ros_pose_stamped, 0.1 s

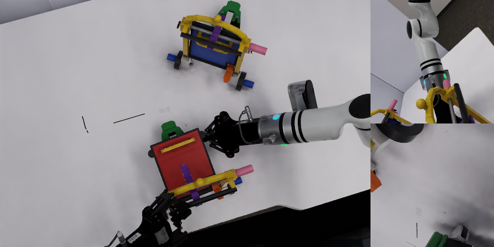R 359 -45 72, 26 76 -60, -88 -8 -47, 0. L 220 40 214, 41 -84 -36, -70 -3 -72, 9. Camera 163 50 978, 25 -7 -97, -27 -96 0
right_pose: {position: {x: 0.3589, y: -0.0450, z: 0.0716}, orientation: {x: -0.721, y: 0.529, z: 0.133, w: 0.426}}
right_gripper: {position: 0.0000}
left_pose: {position: {x: 0.2201, y: 0.0395, z: 0.2143}, orientation: {x: 0.449, y: -0.692, z: 0.561, w: 0.069}}
left_gripper: {position: 0.0088}

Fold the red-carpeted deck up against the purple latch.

right_pose: {position: {x: 0.3594, y: -0.0439, z: 0.0848}, orientation: {x: -0.763, y: 0.472, z: 0.130, w: 0.423}}
left_pose: {position: {x: 0.2201, y: 0.0395, z: 0.2143}, orientation: {x: 0.448, y: -0.692, z: 0.562, w: 0.069}}
left_gripper: {position: 0.0000}
